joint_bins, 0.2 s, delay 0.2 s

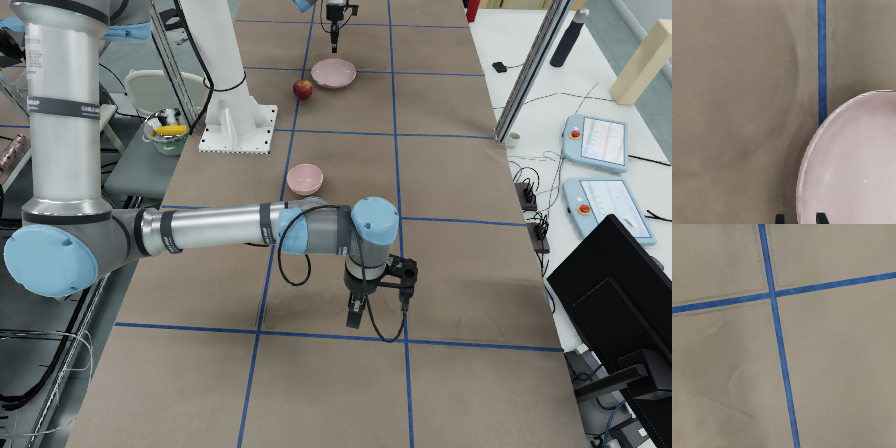R joints 86 -94 101 -97 130 12, 452 -799 210, -6 -8 -99, -16 -98 9, 87. L joints -42 -80 -99 -153 -128 -71, 341 453 67, 0 -38 -92, -1 -92 38, 25. Camera 426 -1123 1004, -3 56 -83, 100 5 0

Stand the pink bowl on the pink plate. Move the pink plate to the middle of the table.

109 124 134 144 122 148 255 128 128 128 128 128 128 72
